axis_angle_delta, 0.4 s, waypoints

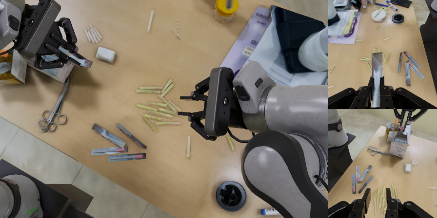R 412 1 297, -17 69 -71, 93 36 12, 30. L 394 278 263, 6 -64 -76, -100 -2 -6, 12. Camera 240 -39 1095, 18 10 -98, 48 -87 0

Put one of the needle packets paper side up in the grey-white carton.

right position: -1.1 -3.9 -0.6; rotation: -0.94 -0.30 0.16 25.7; gripper: 3.0
left position: -3.9 4.8 -4.3; rotation: 0.99 0.13 0.02 23.1; gripper: 0.0
